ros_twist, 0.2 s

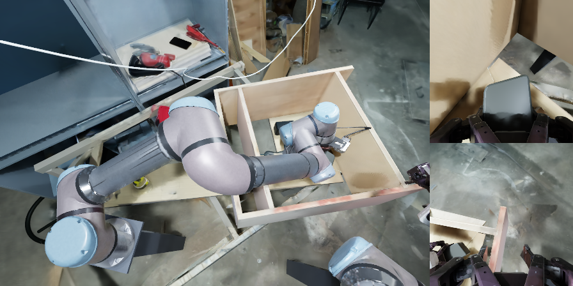R 294 -466 347, 19 -19 -96, -86 -50 -7, 64. L 481 -307 76, -11 -27 -96, -86 52 -5, 71. Camera 74 18 966, 41 15 -90, 19 -98 -8

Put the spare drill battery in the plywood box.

right_twist: {linear: {x: 0.000, y: 0.000, z: 0.000}, angular: {x: 0.00, y: 0.00, z: 0.00}}
right_gripper: {position: 0.063}
left_twist: {linear: {x: -0.011, y: -0.020, z: -0.079}, angular: {x: 0.03, y: 0.05, z: 0.08}}
left_gripper: {position: 0.030}
